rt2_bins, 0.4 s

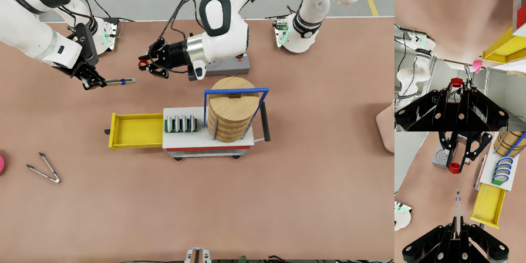R 415 -310 310, -11 24 -96, 93 38 -2, 16. L 354 -171 327, 0 -95 -31, 98 6 -19, 32. Camera 829 27 933, -35 -2 -94, 0 100 -2

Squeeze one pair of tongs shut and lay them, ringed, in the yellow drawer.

0 129 128 126 148 138 133 255 122 130 131 119 76 108 254
